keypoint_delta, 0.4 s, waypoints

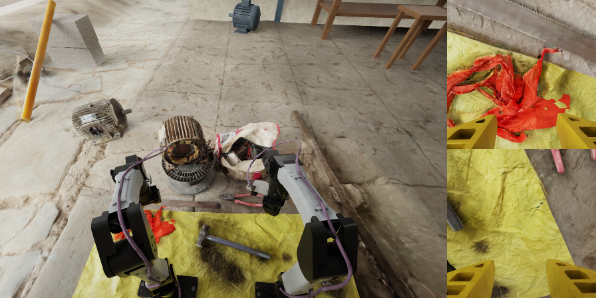R 203 686 318, 10 99 -8, 49 2 87, 41. L -287 732 345, -4 100 5, 94 2 35, 45. Camera 828, 1 75 66, 100 -2 0

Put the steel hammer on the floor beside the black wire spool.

R500489494498502512493499505 L545487476514501469497501520
